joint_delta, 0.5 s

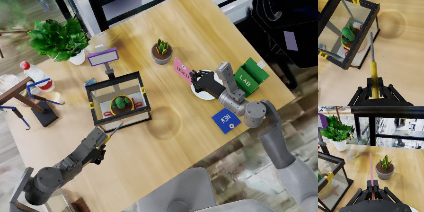R joints 4 31 -14 -112 29 31 10, 520 -103 268, 80 54 -26, 56 -83 0, 3. L joints 70 76 -61 -135 -52 45 -28, 330 254 238, 44 -40 -80, -78 -61 -12, 12. Camera 177 83 1025, 31 -6 -95, -18 -98 0

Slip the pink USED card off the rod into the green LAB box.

R444538574512516459551497 L501463615528564425492488
